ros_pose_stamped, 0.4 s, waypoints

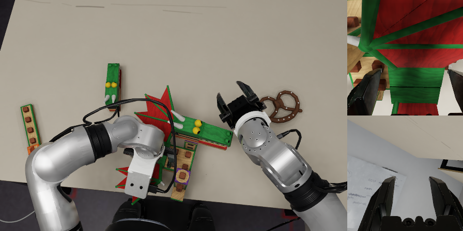R 362 -121 281, 78 29 -55, -53 77 -35, 40. L 237 33 125, -2 -2 -100, 19 98 -2, 77. Camera 99 -30 919, 30 3 -95, 9 -100 0
right_pose: {position: {x: 0.3625, y: -0.1210, z: 0.2811}, orientation: {x: -0.337, y: 0.813, z: -0.016, w: 0.475}}
right_gripper: {position: 0.0397}
left_pose: {position: {x: 0.2365, y: 0.0329, z: 0.1251}, orientation: {x: -0.094, y: -0.996, z: 0.009, w: 0.008}}
left_gripper: {position: 0.0773}

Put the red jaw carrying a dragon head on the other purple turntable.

right_pose: {position: {x: 0.3625, y: -0.1210, z: 0.2811}, orientation: {x: -0.337, y: 0.813, z: -0.017, w: 0.475}}
right_gripper: {position: 0.0396}
left_pose: {position: {x: 0.2366, y: 0.0322, z: 0.1549}, orientation: {x: -0.083, y: -0.996, z: 0.033, w: 0.016}}
left_gripper: {position: 0.0779}
